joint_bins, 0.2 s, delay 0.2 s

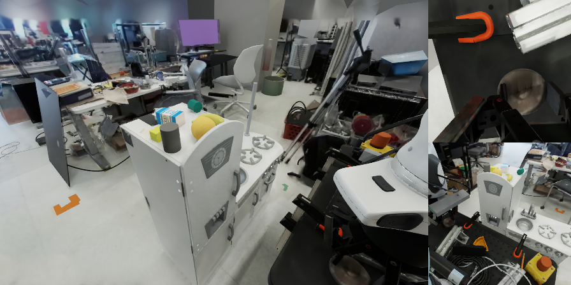R joints 22 7 17 -169 -10 174 -36, 231 219 32, -2 0 -100, -100 9 2, 51. Camera 312 462 367, 59 -58 -57, -70 -71 0

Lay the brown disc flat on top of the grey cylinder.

127 128 128 130 128 126 127 28
